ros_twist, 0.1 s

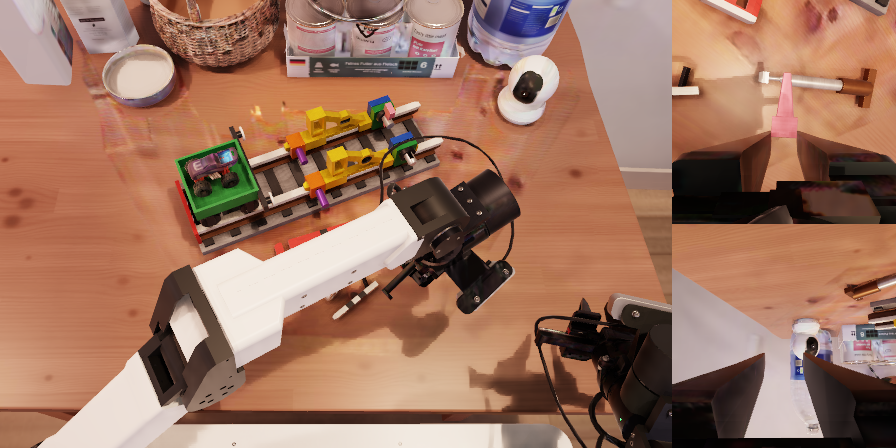R 212 -335 149, 80 -14 -58, 17 98 0, 28. L 310 -148 91, 31 -16 -93, 63 -70 34, 19. Camera 3 -4 784, 45 -2 -90, 2 -100 3

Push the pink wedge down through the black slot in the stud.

right_twist: {linear: {x: 0.000, y: 0.000, z: 0.000}, angular: {x: 0.00, y: 0.00, z: 0.00}}
right_gripper: {position: 0.027}
left_twist: {linear: {x: 0.079, y: 0.013, z: 0.037}, angular: {x: -0.49, y: 0.15, z: 0.47}}
left_gripper: {position: 0.007}
